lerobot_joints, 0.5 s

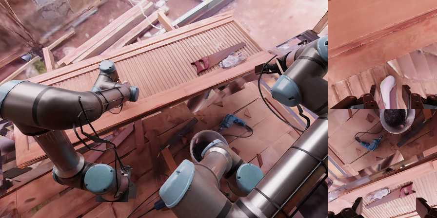R joints 44 -127 110 -95 -70 -40, 373 -374 912, 49 -3 -87, 3 100 -1, 88. L joints 77 -74 121 -137 -90 -17, 500 324 504, 0 0 -100, -6 100 0, 47. Camera -109 33 1491, 48 2 -88, 0 -100 -2
{"right_j1.pos": 44.1, "right_j2.pos": -127.2, "right_j3.pos": 110.0, "right_j4.pos": -95.5, "right_j5.pos": -70.5, "right_j6.pos": -40.4, "right_grip.pos": 100, "left_j1.pos": 76.7, "left_j2.pos": -73.6, "left_j3.pos": 121.3, "left_j4.pos": -137.4, "left_j5.pos": -90.0, "left_j6.pos": -16.5, "left_grip.pos": 53}

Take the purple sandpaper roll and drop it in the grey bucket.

{"right_j1.pos": 44.1, "right_j2.pos": -127.2, "right_j3.pos": 110.0, "right_j4.pos": -95.5, "right_j5.pos": -70.5, "right_j6.pos": -40.4, "right_grip.pos": 100, "left_j1.pos": 76.7, "left_j2.pos": -72.9, "left_j3.pos": 121.6, "left_j4.pos": -138.4, "left_j5.pos": -90.0, "left_j6.pos": -16.5, "left_grip.pos": 54}
